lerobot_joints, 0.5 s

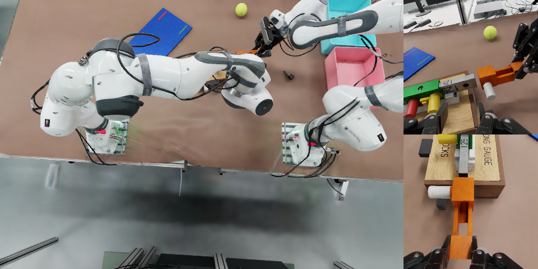R joints -58 40 77 -144 -24 154 -68, 405 -229 112, -11 49 -86, 97 24 1, 27. L joints -91 40 11 -85 46 109 -105, 275 -128 173, 78 20 -59, 10 -97 -20, 41. Camera -246 9 1035, 22 1 -98, 6 -100 0
{"right_j1.pos": -58.2, "right_j2.pos": 40.2, "right_j3.pos": 76.8, "right_j4.pos": -143.8, "right_j5.pos": -24.5, "right_j6.pos": 153.6, "right_j7.pos": -67.5, "right_grip.pos": 31, "left_j1.pos": -91.3, "left_j2.pos": 40.3, "left_j3.pos": 11.3, "left_j4.pos": -85.3, "left_j5.pos": 46.1, "left_j6.pos": 109.4, "left_j7.pos": -105.2, "left_grip.pos": 49}

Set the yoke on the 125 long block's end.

{"right_j1.pos": -58.2, "right_j2.pos": 40.2, "right_j3.pos": 76.8, "right_j4.pos": -143.8, "right_j5.pos": -24.5, "right_j6.pos": 153.6, "right_j7.pos": -67.5, "right_grip.pos": 0, "left_j1.pos": -93.5, "left_j2.pos": 50.2, "left_j3.pos": 13.8, "left_j4.pos": -74.4, "left_j5.pos": 46.7, "left_j6.pos": 106.2, "left_j7.pos": -116.6, "left_grip.pos": 49}
